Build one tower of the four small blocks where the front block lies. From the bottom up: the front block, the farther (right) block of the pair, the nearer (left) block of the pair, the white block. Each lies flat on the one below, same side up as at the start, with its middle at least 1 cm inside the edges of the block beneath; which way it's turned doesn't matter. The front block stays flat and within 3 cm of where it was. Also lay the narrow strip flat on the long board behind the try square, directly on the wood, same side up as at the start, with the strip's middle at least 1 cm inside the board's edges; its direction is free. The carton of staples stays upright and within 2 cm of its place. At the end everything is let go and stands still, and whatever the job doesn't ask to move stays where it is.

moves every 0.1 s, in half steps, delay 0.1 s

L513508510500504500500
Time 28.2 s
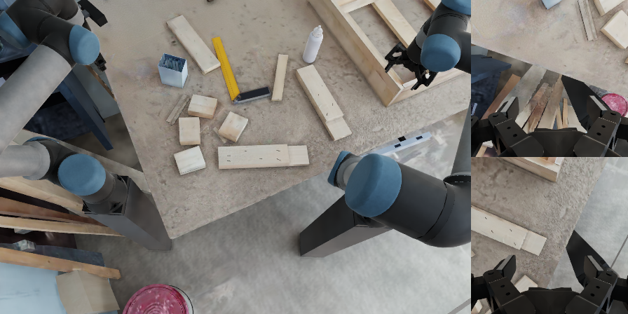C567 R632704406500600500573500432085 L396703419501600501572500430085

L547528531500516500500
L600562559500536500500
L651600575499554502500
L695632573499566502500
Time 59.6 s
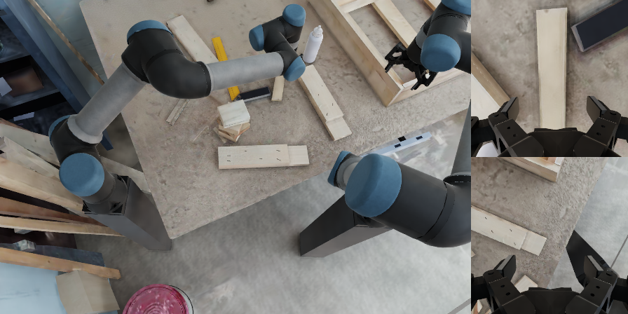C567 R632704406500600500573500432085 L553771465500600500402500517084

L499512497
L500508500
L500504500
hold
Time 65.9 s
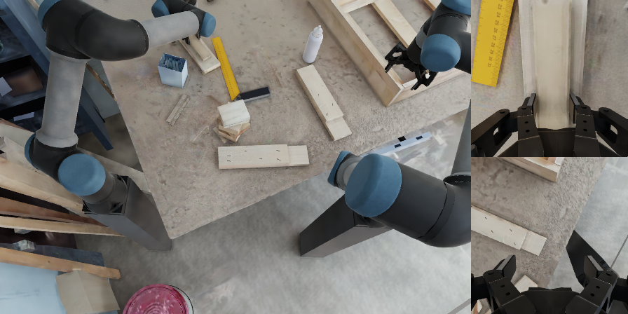C567 R632704406500600500573500432085 L460772506500600500418500443038

L500500500500500500540
L500486500500500500540
L500474500500502500539
L502464501500502500526
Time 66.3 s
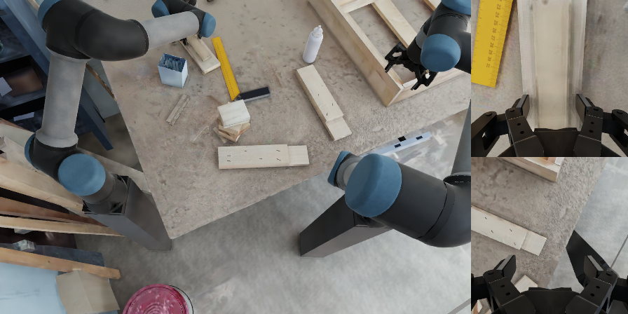C567 R632704406500600500573500432085 L460772506500600500418500443065

L502460501500500500514
L502458501
L503456502
L502456504
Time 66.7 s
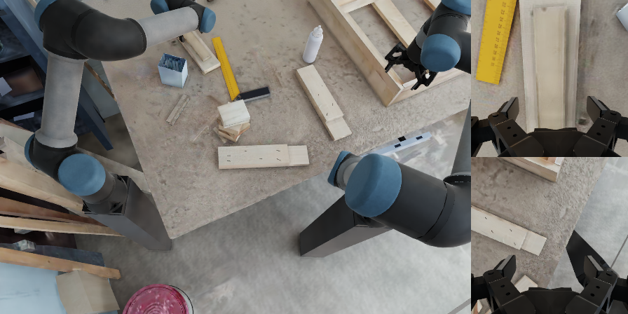C567 R632704406500600500573500432085 L459767506500600499418499443085

L502454504
L503454502
L503454502
L502466504
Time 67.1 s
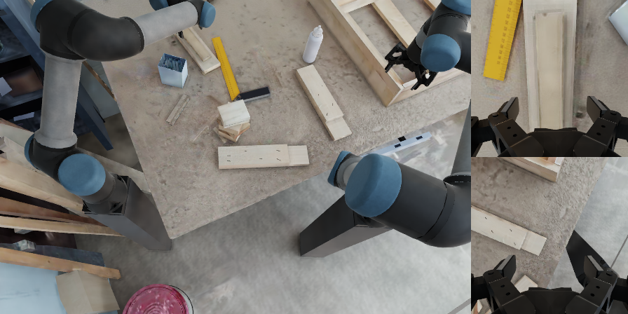C567 R632704406500600500573500432085 L460762506499600499418499443085

L502478504
L503486502
L502488501
L502488501
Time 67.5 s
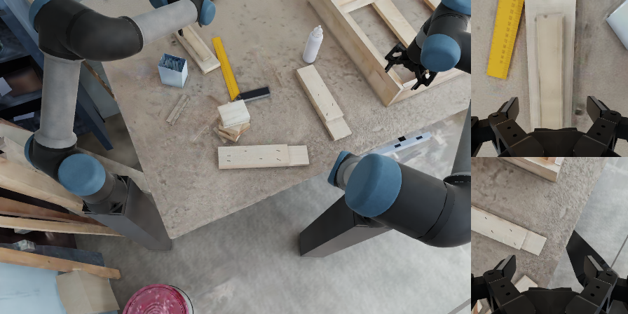C567 R632704406500600500573500432085 L460759506500600499418499443085

L502492501
L502494501
hold
hold
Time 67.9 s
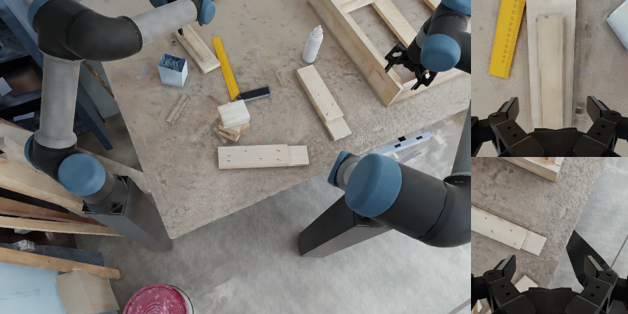C567 R632704406500600500573500432085 L460758506500600499418500443085

hold
hold
hold
hold
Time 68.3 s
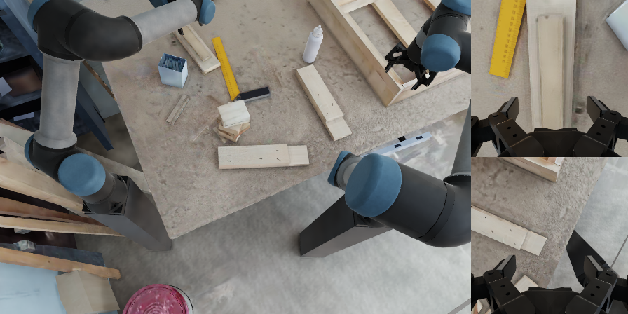C567 R632704406500600500573500432085 L460758506500600499418500443085

hold
hold
hold
hold
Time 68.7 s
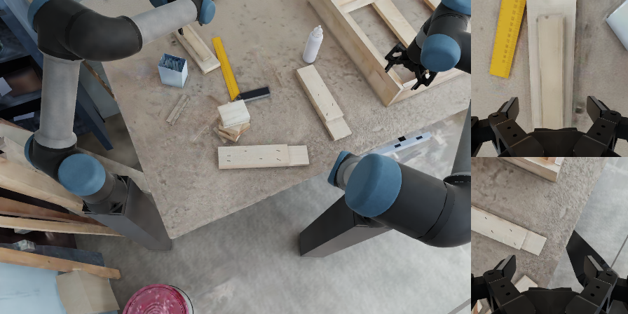C567 R632704406500600500573500432085 L460758506500600499418500443085

hold
hold
hold
hold
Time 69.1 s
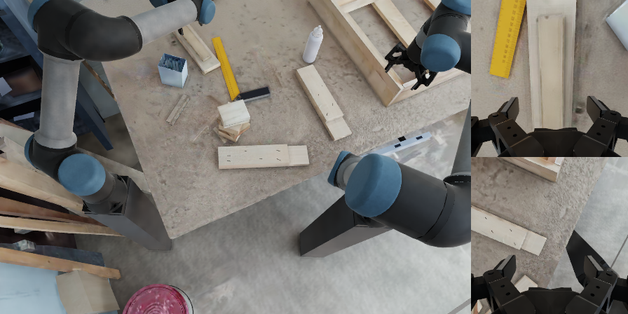C567 R632704406500600500573500432085 L460758506500600499418500443085

done
